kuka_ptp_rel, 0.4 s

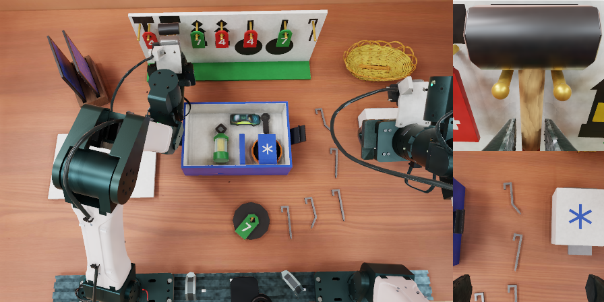R joints -3 65 62 -56 -2 -4, 279 -259 216, 50 2 -87, 3 -100 0, 81. L joints -15 127 56 65 -16 -1, 542 156 119, 99 2 -11, 2 -100 0, 22. Camera 56 26 795, 32 1 -95, -1 -100 -1

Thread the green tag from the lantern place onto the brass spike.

R: GRIP(80.3)
L: PTP_REL {A1 -1.86, A2 -8.35, A3 -9.79, A4 1.11, A5 -1.53, A6 0.04}
L: GRIP(23.1)
